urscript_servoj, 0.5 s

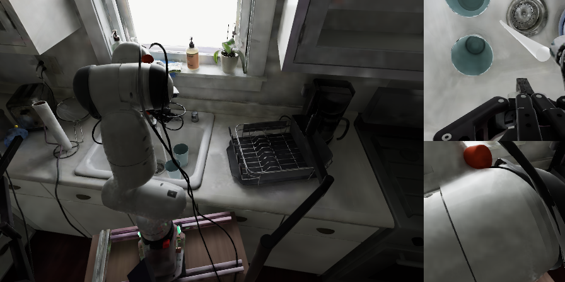R joints -21 5 16 -131 1 137 21, 523 -48 309, 2 3 -100, 44 90 3, 0. Camera -383 -137 1094, 69 -12 -72, -17 -98 0
servoj([-0.3747, 0.0838, 0.2728, -2.2931, 0.0158, 2.3945, 0.3607])
rq_move(255)

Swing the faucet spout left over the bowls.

servoj([-0.2863, 0.0832, 0.3384, -2.2606, -0.0383, 2.3466, 0.5643])
